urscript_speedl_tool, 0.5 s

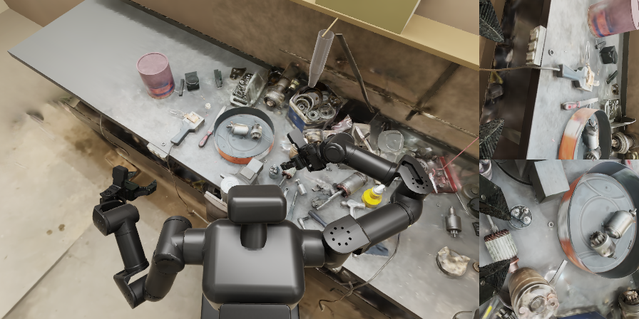R 198 1154 639, -25 87 42, 83 -3 55, 56. L -424 1151 575, 30 58 76, 92 2 -38, 95. Camera 1293, -2 87 49, 100 2 0

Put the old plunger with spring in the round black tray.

speedl(in_tool([-0.187, 0.050, -0.052, 0.12, -0.10, 0.56]), a=5) # right
rq_move(106) # right
speedl(in_tool([0.000, 0.000, 0.000, 0.00, 0.00, 0.00]), a=5) # left
rq_move(0) # left
